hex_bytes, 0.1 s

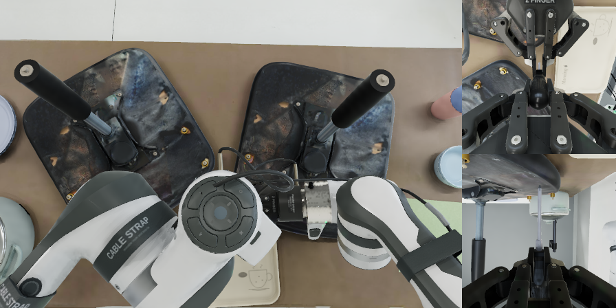R 2 667 -14, -97 24 -5, 5 0 -100, 14. L -8 612 -14, -1 100 -1, 6 0 -100, 26. Camera 874, 1 99 15, 100 -1 0

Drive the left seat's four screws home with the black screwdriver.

800800800800800800FF3800800800800800800FFF
